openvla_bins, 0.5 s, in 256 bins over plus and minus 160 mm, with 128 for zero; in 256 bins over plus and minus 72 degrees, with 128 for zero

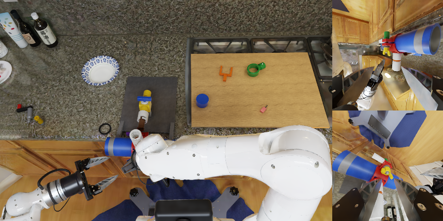R -98 174 905, -25 20 95, -82 47 -32, 29. L -196 204 912, 90 -37 23, -44 -76 48, 72. Camera 1031, -7 -48 -87

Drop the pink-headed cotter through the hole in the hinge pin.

128 128 128 128 128 128 89 94 139 145 115 108 138 218
